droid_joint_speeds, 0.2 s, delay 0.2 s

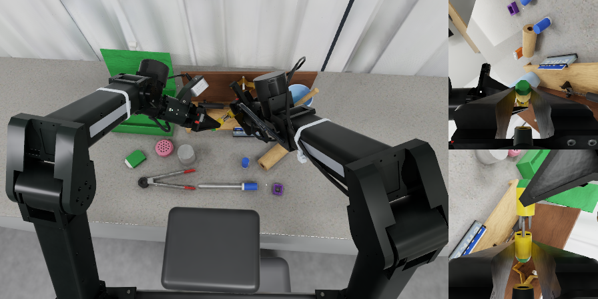R joints 21 113 69 -1 -18 73, 450 -25 176, 49 49 -72, 52 50 70, 20. L joints -12 128 88 -36 53 14, 414 25 178, -2 -82 -57, 52 48 -71, 20. Camera 90 -10 814, 37 2 -93, 0 -100 -2

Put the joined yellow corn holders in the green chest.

[0.03, -0.01, -0.03, 0.03, 0.02, 0.02, 0.92, 0.00, 0.00, 0.00, 0.00, 0.00, 0.00, 0.92]
